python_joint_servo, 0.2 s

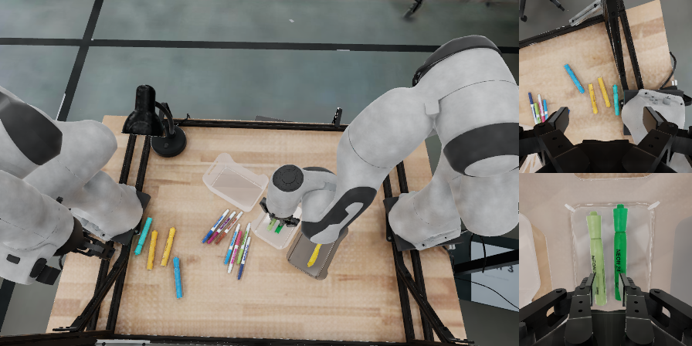R joints -6 19 -1 -149 1 169 77, -4 -38 44, 0 0 -100, -53 -85 0, 27. L joints -18 -81 -21 -167 -21 87 22, -173 383 351, -1 0 -100, 28 96 0, 85. Camera -305 37 1043, 42 -1 -91, 2 -100 2
right.servo_j([-0.104, 0.335, -0.026, -2.607, 0.023, 2.942, 1.340])
right.gripper.move(0.027)
left.servo_j([-0.318, -1.410, -0.361, -2.917, -0.359, 1.523, 0.388])
left.gripper.move(0.085)

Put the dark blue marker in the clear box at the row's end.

right.servo_j([-0.088, 0.187, -0.038, -2.631, 0.011, 2.817, 1.354])
